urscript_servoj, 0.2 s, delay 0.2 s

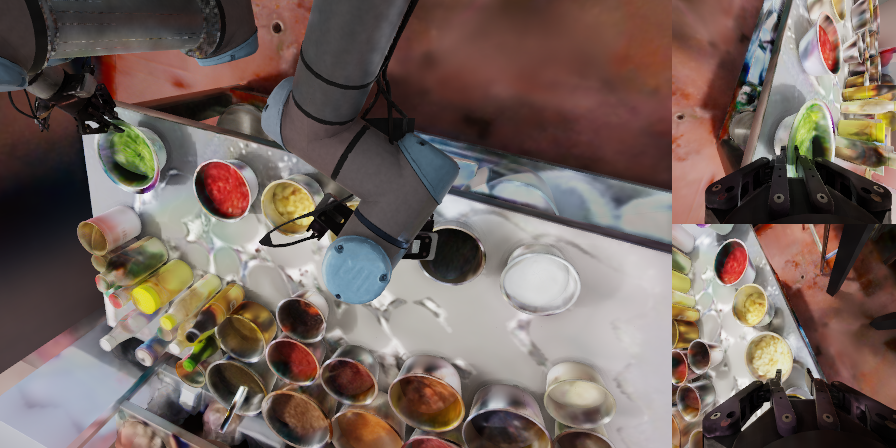R joints -132 -81 104 -130 -92 -85, -529 50 191, -20 21 -96, 66 -70 -29, 40. L joints 175 -85 134 -140 -49 3, -272 686 82, -65 7 -76, -75 9 65, 14. Camera -264 -176 857, -34 39 -85, -22 -92 -33
servoj([-2.3078, -1.4089, 1.8238, -2.2763, -1.6007, -1.4845]) # right
rq_move(138) # right
servoj([3.0519, -1.4752, 2.3325, -2.4407, -0.8516, 0.0459]) # left
rq_move(215) # left

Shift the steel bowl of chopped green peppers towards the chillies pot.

servoj([-2.3081, -1.4063, 1.8246, -2.2792, -1.6007, -1.4846]) # right
rq_move(140) # right
servoj([3.0505, -1.5134, 2.3114, -2.3813, -0.8513, 0.0443]) # left
rq_move(253) # left
